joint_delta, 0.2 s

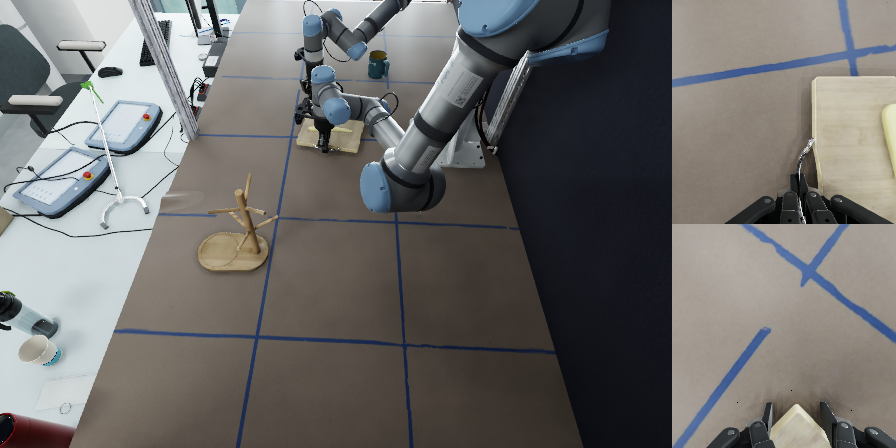R joints 41 -62 85 -78 117 111, 516 -270 11, -1 0 -100, -80 -59 0, 56. L joints -31 -134 -82 -96 -111 -59, 458 87 28, 0 1 -100, -16 -99 -1, 6. Camera 379 1117 999, 2 -58 -82, -100 -4 0

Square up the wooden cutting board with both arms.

R496500506495497504501 L500500500500500500494
